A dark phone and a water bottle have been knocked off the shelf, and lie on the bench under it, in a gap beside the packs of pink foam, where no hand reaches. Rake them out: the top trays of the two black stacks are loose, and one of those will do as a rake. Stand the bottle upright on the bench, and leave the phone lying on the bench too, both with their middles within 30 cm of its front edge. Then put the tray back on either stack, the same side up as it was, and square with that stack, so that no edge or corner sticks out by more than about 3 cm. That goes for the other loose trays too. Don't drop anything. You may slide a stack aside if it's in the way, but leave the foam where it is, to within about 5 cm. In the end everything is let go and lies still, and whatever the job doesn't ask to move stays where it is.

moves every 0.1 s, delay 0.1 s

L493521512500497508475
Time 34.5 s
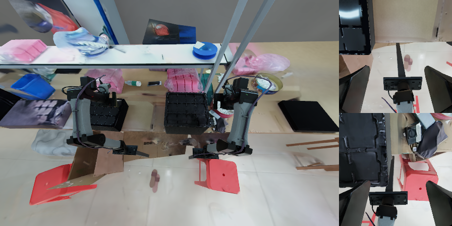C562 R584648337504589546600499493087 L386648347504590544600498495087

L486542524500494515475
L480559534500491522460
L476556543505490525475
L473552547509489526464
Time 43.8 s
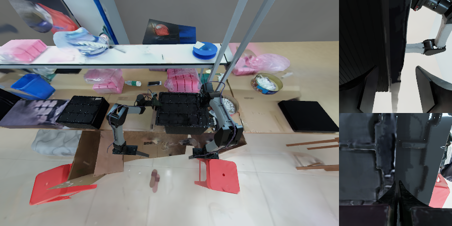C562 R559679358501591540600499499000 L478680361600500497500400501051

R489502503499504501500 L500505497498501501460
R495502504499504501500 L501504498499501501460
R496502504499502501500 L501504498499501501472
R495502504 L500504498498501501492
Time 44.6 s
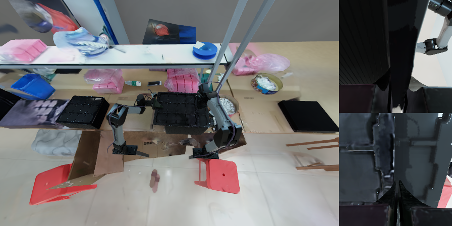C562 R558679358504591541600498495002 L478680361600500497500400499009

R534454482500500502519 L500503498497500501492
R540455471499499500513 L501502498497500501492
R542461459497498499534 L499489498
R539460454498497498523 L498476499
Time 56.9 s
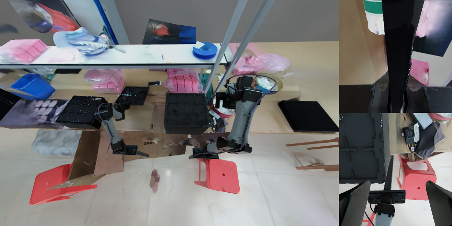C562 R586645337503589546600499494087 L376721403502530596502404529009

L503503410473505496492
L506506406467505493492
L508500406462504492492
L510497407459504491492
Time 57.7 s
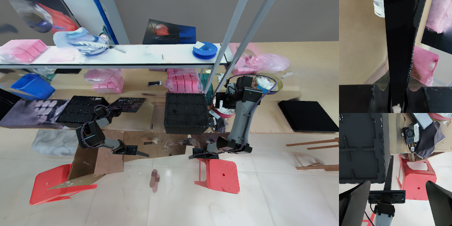C562 R586645337503589546600499494087 L371699371501559581504419559009

L507469456457498495492
L506468465457498496492
L506472474459498498492
L508482481461500497492
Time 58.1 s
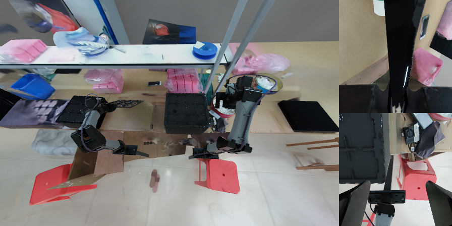C562 R586645337503589546600499494087 L367679372497575566502434576009

L512498476465501496492
L512502473469501496492
L511502467474501497492
L510502465476501497492
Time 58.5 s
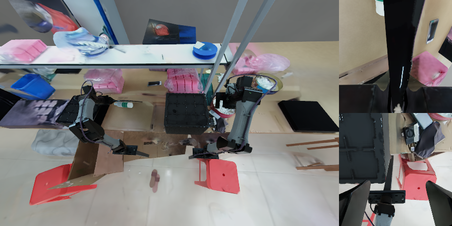C562 R586645337503589546600499494087 L366673376497585553503447585009

L508504463479501497492
L507505463481501497492
L508499466487502498492
L509492469493503497492
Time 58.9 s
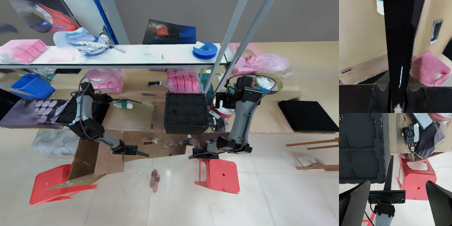C562 R586645337503589546600499494087 L366670375496587549504451587009

L511481475500503498492
L511469480507502499492
L521464494515500499492
L530463510522498499492
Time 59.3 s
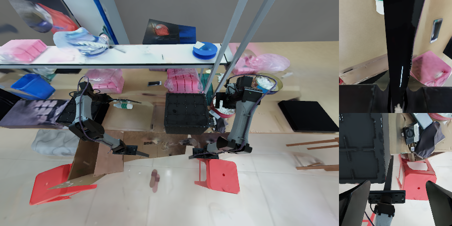C562 R586645337503589546600499494087 L366665374495585553505447585009

L547474529526497498492
L561483544528497497492
L564492551527497496492
L558492553527495497492
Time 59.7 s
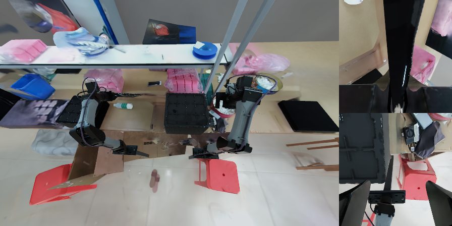C562 R586645337503589546600499494087 L385664385498571571506430571009

L550493555526494497492
L546498559525493498492
L542513563521493497492
L539525563517493498492
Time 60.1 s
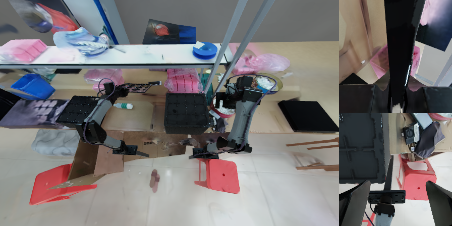C562 R586645337503589546600499494087 L403666403498554584505416554009

L536531561513493498492
L534530561512493498492
L531523560510494499492
L529514561510495499492
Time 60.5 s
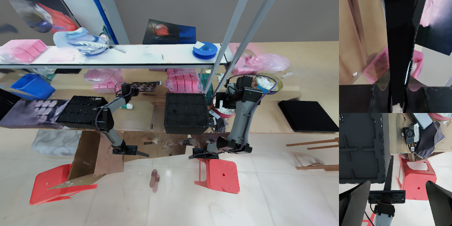C562 R586645337503589546600499494087 L416687421497552585503415552009

L524509556506496499492
L519512551501496500492
L514516544496496500492
L509524537489497502492
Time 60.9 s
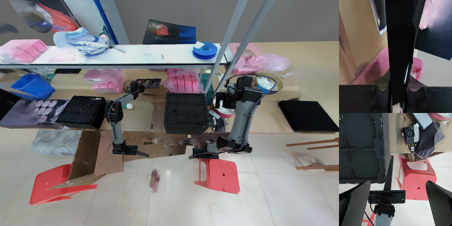C562 R586645337504589546600499494087 L424692441496547588501412547009

L509520538490497501492
L510514542493498501492
L506512525494498501492
L502513506493498502492
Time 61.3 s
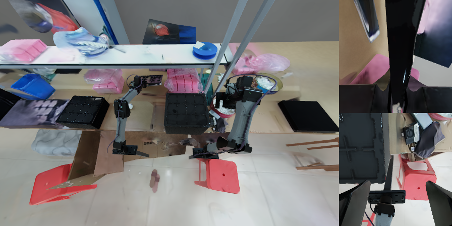C562 R586645337504589546600499494087 L427693458496546589499411546009

L499516491491498502492
L499510491493498502492
L499505494495498502492
L500504495496498502492
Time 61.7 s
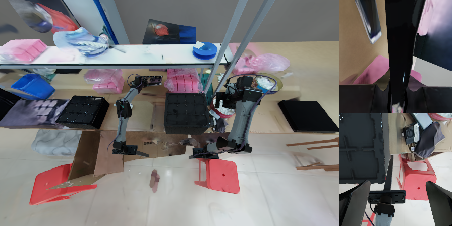C562 R586645337504589546600499494087 L427696456495550586500414551009

L500502496497499501492
L501500497
L501499498
L500498500
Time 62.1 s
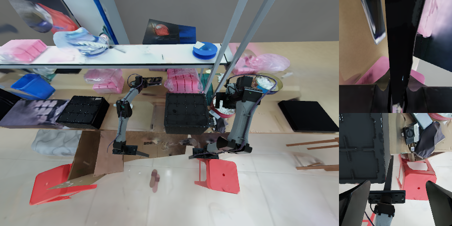C562 R586645337504589546600499494087 L427697455494553585500415553009

L500497500
L500497500
L500496501
L500496501
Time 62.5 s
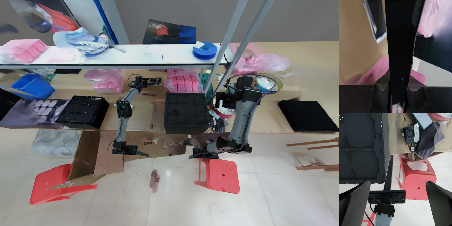C562 R586645337504589546600499494087 L427698455494553584500416554009

L500496501
L500496501
L499511497495500501492
L498526494489500501492
L497538492485500502492
L496553490482500503492
L494558475476500504492
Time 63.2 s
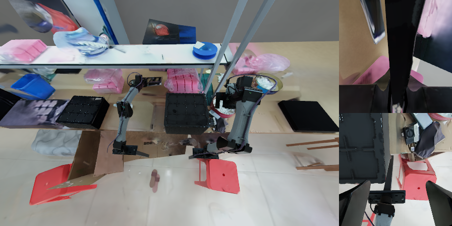C562 R586645337504589546600499494087 L427697456493556582500417556009

L491553462472501505492
L489545450468502507492
L487543440464503508492
L486540430461504510492
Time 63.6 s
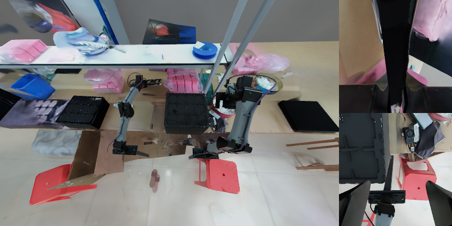C562 R586645337504589546600499494087 L427698453492562578497422562009

L485542422458505510492
L485541420458506510492
L486541420459507510492
L488541420459507509492
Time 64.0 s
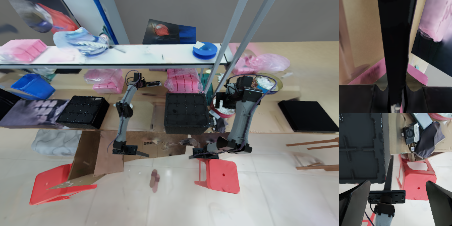C562 R586645337504589546600499494087 L425692446491569572496428569009

L489541420460508509492
L489539420460508508492
L490538418460508508492
L491536418460508508492
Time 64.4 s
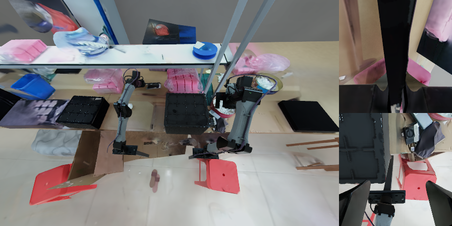C562 R586645337504589546600499494087 L424687439491575566497434575009

L491534417461509507492
L492533416462509507492
L492532415462509507492
L494531413463509507492
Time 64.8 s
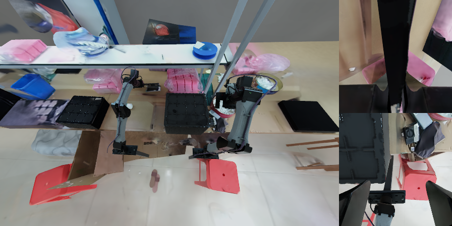C562 R586645337504589546600499494087 L423683431491580559498440580009

L496531413464510507492
L496530411464510506492
L497530410464510506492
L495530409465510506492
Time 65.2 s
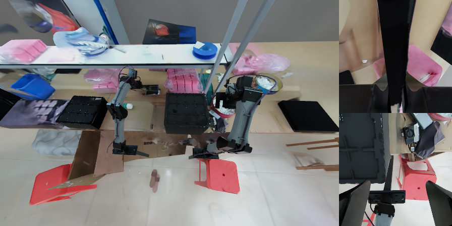C562 R586645337504589546600499494087 L422679420491584553499447585009

L494529407465510506492
L493528406465510506492
L494527407465510506492
L494527407466509506492
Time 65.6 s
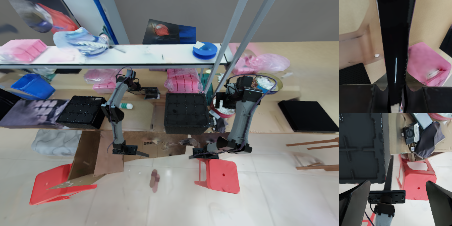C562 R586645337504589546600499494087 L422676409492588547500453588009

L494526406467509506492
L494526403468509506492
L494526402468508506492
L494525403469508506492
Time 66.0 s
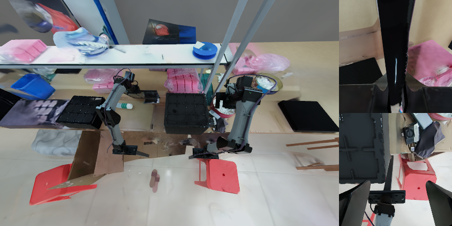C562 R586645337504589546600499494087 L422674396492590542502458591009

L493525405469508507492
L492524405470508507492
L491524405470507507492
L490523406471507507492
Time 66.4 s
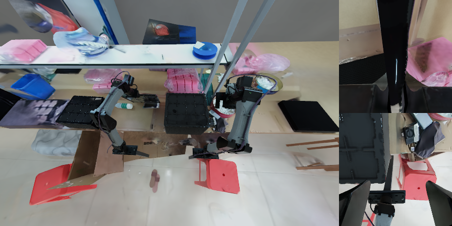C562 R586645337504589546600499494087 L423672383492592538504462593009

L489522408473507507492
L492520420479507505492
L496518432484507502492
L501515450491506500492
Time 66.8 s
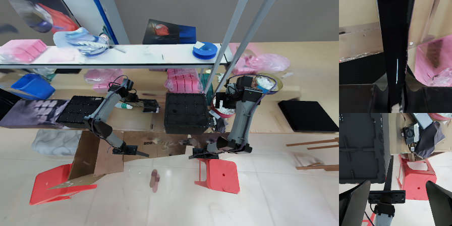C562 R586645337504589546600499494087 L423671370493593535506465594009

L507512467498506497492
L510509483502506496492
L512506494505505495492
L508499495508504496492
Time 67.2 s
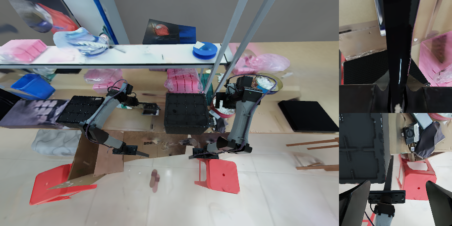C562 R586645337504589546600499494087 L425672365495592539508461592009

L504493493511504496492
L499481491517504497492
L495473493521505497492
L490471508529504498492
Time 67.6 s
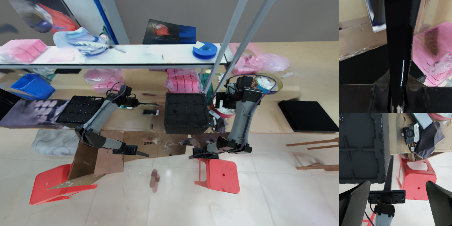C562 R586645337504589546600499494087 L426667364500585553508448585009

L486473524535503498492
L480479536539501498492
L476479543541499498492
L478477540541499498492
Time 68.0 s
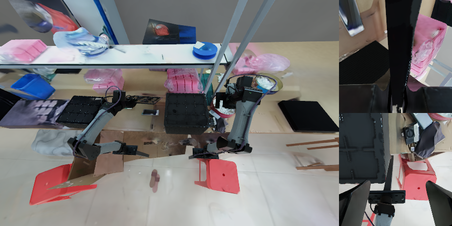C562 R586645337504589546600499494087 L421664369503565576507424565009

L484472534542500498492
L493466524542501498492
L498462517541501497492
L500457512542501497492
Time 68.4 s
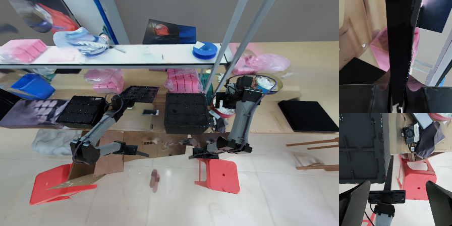C562 R586645337504589546600499494087 L417664377503540592505408540009

L500455509543501497492
L500474507535501498492
L500494506526501500492
L499500505517500501492
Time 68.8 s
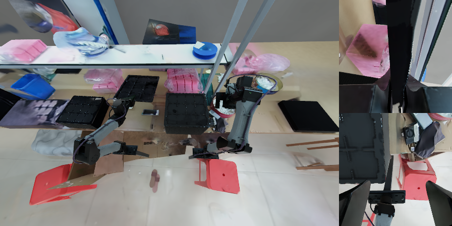C562 R586645337504589546600499494087 L418661380504513599503401512009

L498498501512500501492
L497488498511500501492
L497486498510500500492
L497493497507500501492
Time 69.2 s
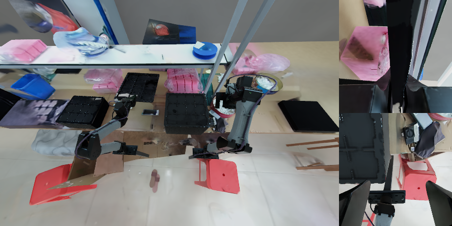C562 R586645337504589546600499494087 L418661381504506600503400506009

L497498497504500501492
L498500497503500502492
L499499498
L499497499
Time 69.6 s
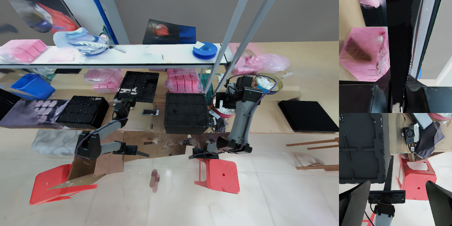C562 R586645337504589546600499494087 L418661381504504600504400503009

L499497500
hold
hold
hold
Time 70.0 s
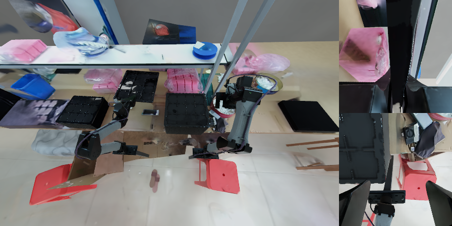C562 R586645337504589546600499494087 L418660381504502600505400502009

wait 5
L519500484500518499492
L539500467500536499492
L546498456501545499492
L549493451502548498492
L546493451502546498492
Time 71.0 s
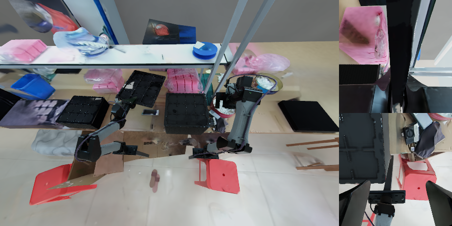C562 R586645337504589546600499494087 L425660373534501594504400500009

L544495452502544498492
L545496457501543498492
L546496462501543498492
L551499472499542499492
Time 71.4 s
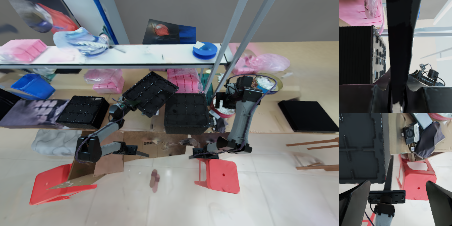C562 R586645337504589546600499494087 L437660362567499574502400497009

L555496480498542499492
L561492486498542499492
L566492487498542499492
L565498490497540499492
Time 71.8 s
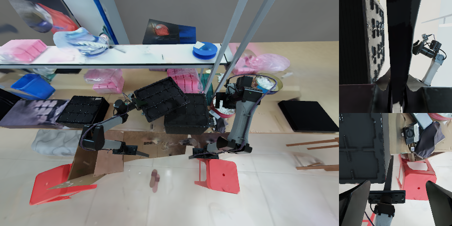C562 R586645337504589546600499494087 L453660361590500544501400498009

L562502491496537500492
L553509493496531500492
L545514493497526500492
L537524493495521501492
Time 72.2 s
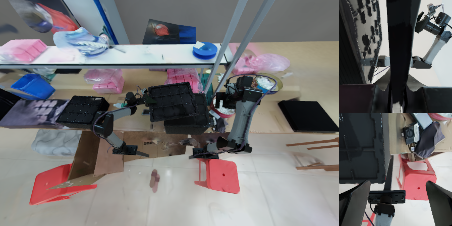C562 R586645337504589546600499494087 L471662362599499514500400497009

L532531495494517502492
L522523494494512502492
L514513494495508501492
L508503494497505500492
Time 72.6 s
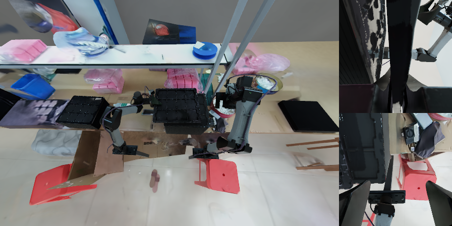C562 R586645337504589546600499494087 L477669362600501503501400500009

L507501495497504500492
L507502496496504501492
L507504496495504501492
L506505496495504502492
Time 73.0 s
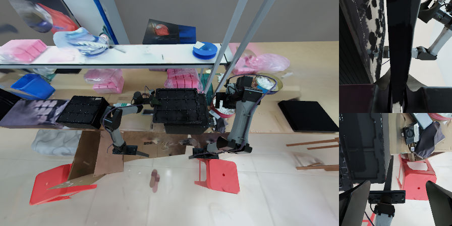C562 R586645337504589546600499494087 L478668361600499502499400497009

L504506497495502502492
L502505499496501502492
L501504501496500501492
L500503501497500501492
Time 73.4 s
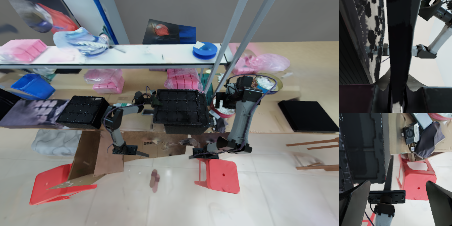C562 R586645337504589546600499494087 L479669360600500499500400500009

L500503501
hold
hold
hold
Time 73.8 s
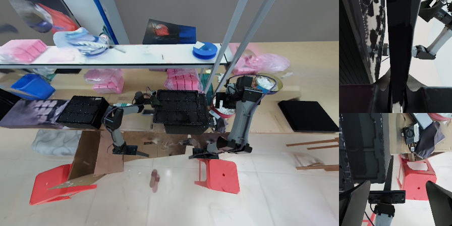C562 R586645337504589546600499494087 L479670361600501499501400502009

hold
L500507499502500499492
L500515497504500499492
L499522497504500499492
L499525495503500499492
L498528493
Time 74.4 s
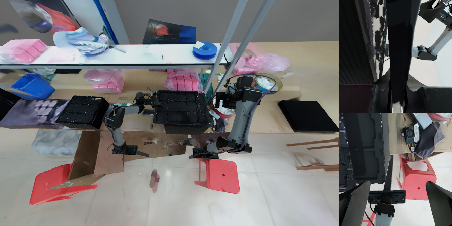C562 R586645337504589546600499494087 L479674361600501499501400503009

L498528493501500500492
L498520494501500499540
L498514494500500500540
L498511494500500500535
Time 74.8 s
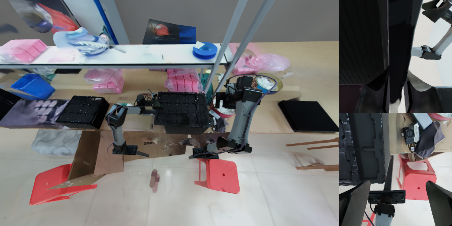C562 R586645337504589546600499494087 L479679361600500499500400502047

L498509493500500500506
L498509493
L498510493
L499508495
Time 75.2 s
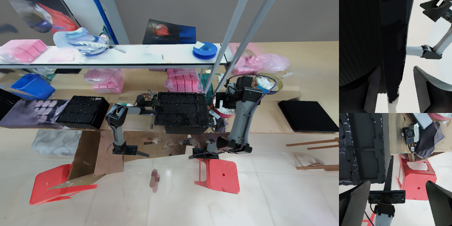C562 R586645337504589546600499494087 L479680360600500499500400502052

L500505498
L486502499500502500517
L471502500501504500517
L451505502501503501520
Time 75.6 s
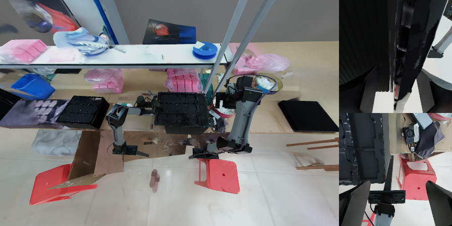C562 R586645337504589546600499494087 L478682358600500496500400502069

L435506507501501501510
L434509508508497504512
L441508506517495506506
L457506499529495512506
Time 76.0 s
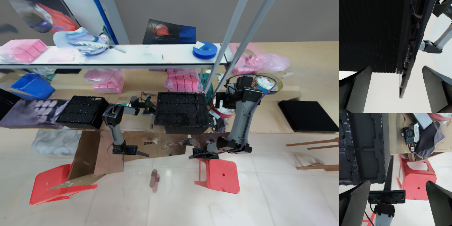C562 R586645337504589546600499494087 L458688362600504501504400500084

L468506494537495518500
L476507491543499525500
L478510493547501531500
L480507497550508537500
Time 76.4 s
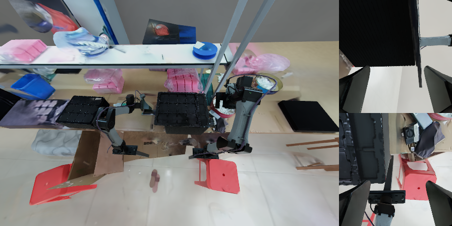C562 R586645337504589546600499494087 L452689361598518508520408466086

L481504496551514541500
L485500493550523544500
L489499487546530545500
L492498483539536542500
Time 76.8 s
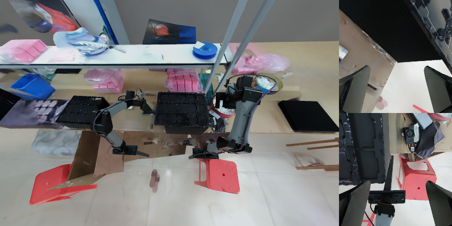C562 R586645337504589546600499494087 L451689364587548511538448424086

L489498483533539540500
L492497487527540536500
L495501490522540535500
L506504490513530528500
